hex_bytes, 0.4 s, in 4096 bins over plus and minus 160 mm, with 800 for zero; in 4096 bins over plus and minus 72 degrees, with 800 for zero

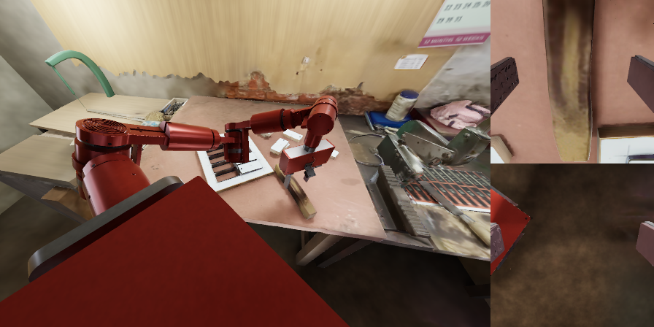R 507 415 -127, 13 97 19, 99 -10 -14, 94. L 197 492 361, 1 100 -1, -94 0 -34, 80. Base. Head 46 47. Camera 559, 0 74 68, 100 -1 0

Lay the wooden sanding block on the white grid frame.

8008008008008008000037C28009A27FC7E97FF25A800800800800800
